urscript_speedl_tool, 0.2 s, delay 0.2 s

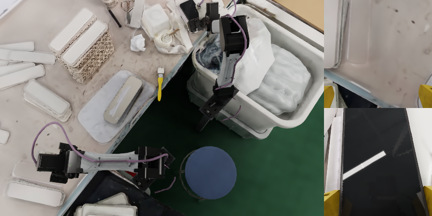R 194 1239 824, -29 74 61, 91 1 42, 83. L -395 1056 71, -51 86 8, 15 0 99, 89. Camera 1260, 0 96 27, 100 0 0

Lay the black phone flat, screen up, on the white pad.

speedl(in_tool([0.032, 0.003, -0.021, -0.02, 0.01, -0.02]), a=5) # right
rq_move(65) # right
speedl(in_tool([0.000, 0.000, 0.000, 0.00, 0.00, 0.00]), a=5) # left
rq_move(13) # left
